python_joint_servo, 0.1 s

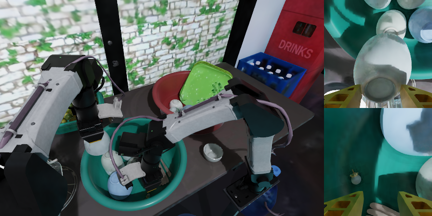R joints 59 109 75 -45 -7 -30, 185 35 52, -1 23 -97, 100 0 -1, 35. L joints -30 113 120 -93 -5 64, 333 137 224, 11 5 -99, -99 7 -11, 40. Camera -87 117 651, 65 -36 -67, -48 -88 0
right.servo_j([1.024, 1.911, 1.310, -0.779, -0.116, -0.530])
right.gripper.move(0.035)
left.servo_j([-0.526, 1.967, 2.094, -1.630, -0.095, 1.124])
left.gripper.move(0.040)

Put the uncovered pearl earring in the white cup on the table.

right.servo_j([0.983, 1.899, 1.271, -0.742, -0.252, -0.669])
right.gripper.move(0.036)
left.gripper.move(0.000)
